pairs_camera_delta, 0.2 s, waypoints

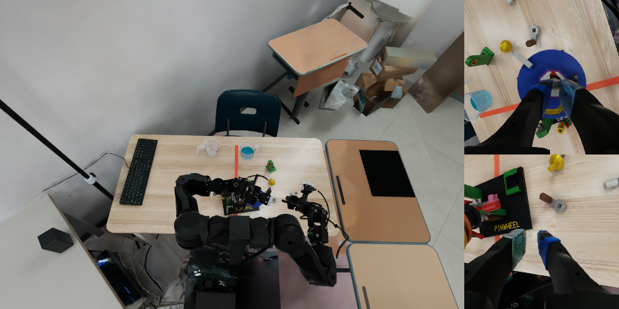R 259 202 1110, -33 -13 94, 91 24 35, 10. L 110 188 1053, 44 35 83, -39 90 -18, 8. Camera 1268, 2 -50 -87

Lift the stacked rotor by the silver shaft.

R: position x=+0 y=-1 z=+0 rotation rx=+0.1 ry=+0.2 rz=-0.1 grip=-1 | L: position x=+10 y=-3 z=-5 rotation rx=+0.9 ry=+1.0 rz=+1.7 grip=-8
